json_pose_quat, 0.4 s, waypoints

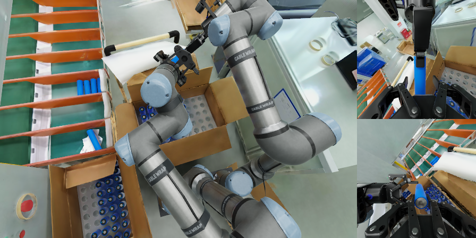R 538 36 552, -19 73 -65, 71 -36 -61, 35. L 519 75 524, 70 -36 -61, -68 -59 -43, 75. Camera 96 220 1083, 32 -18 -93, -23 -97 11
{"right": {"position": [0.538, 0.036, 0.552], "rotation": [0.408, -0.821, -0.391, -0.079], "gripper": 0.035}, "left": {"position": [0.519, 0.075, 0.524], "rotation": [0.022, -0.775, 0.451, -0.441], "gripper": 0.075}}

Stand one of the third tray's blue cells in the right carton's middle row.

{"right": {"gripper": 0.000}, "left": {"position": [0.492, 0.088, 0.548], "rotation": [0.024, -0.774, 0.452, -0.443], "gripper": 0.088}}
